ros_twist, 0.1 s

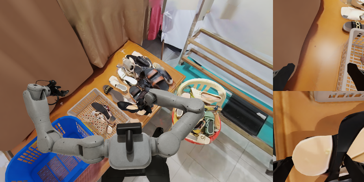R 338 -82 85, -10 31 -95, 77 63 12, 71. L 467 511 300, 51 -28 -81, -48 -88 -1, 82. Camera -119 -45 1349, 46 0 -89, -4 -100 -2

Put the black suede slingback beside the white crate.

right_twist: {linear: {x: -0.006, y: 0.001, z: -0.057}, angular: {x: 0.00, y: 0.00, z: 0.00}}
right_gripper: {position: 0.031}
left_twist: {linear: {x: 0.000, y: 0.000, z: 0.000}, angular: {x: 0.00, y: 0.00, z: 0.00}}
left_gripper: {position: 0.082}
